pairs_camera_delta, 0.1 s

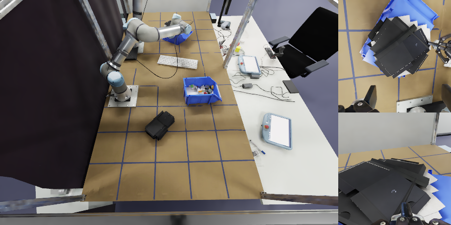R 78 -926 1492, 20 -63 75, 98 18 -11, 0. L 62 -1209 1374, -8 71 70, 5 70 -71, 87. Camera 1018, -1 -49 -87

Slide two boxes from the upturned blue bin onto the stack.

R: position x=-2 y=+4 z=-3 rotation rx=+1.0 ry=+1.0 rz=-1.1 grip=+15 | L: position x=+0 y=+0 z=+0
